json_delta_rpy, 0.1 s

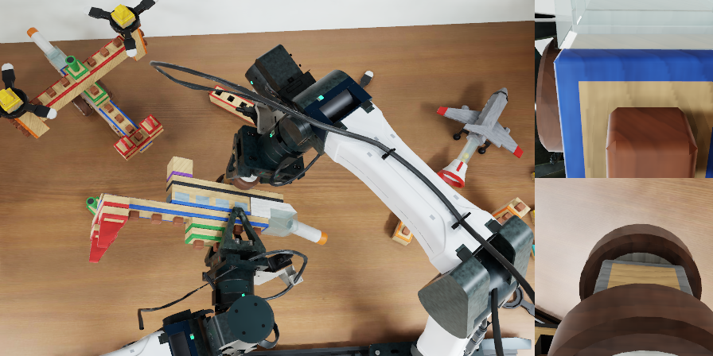R 291 54 240, -7 53 -84, 0 -85 -53, 51. L 223 78 221, 100 1 -10, -9 47 -88, 32. Camera 30 27 893, 36 -1 -93, -5 -100 -1

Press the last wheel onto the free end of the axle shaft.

{"right": {"position": {"x": -0.5, "y": -0.4, "z": 0.6}, "rotation": {"roll": 0.2, "pitch": -0.2, "yaw": -0.3}, "grip": 0.10}, "left": {"position": {"x": 0.3, "y": -0.4, "z": -0.3}, "grip": 0.00}}
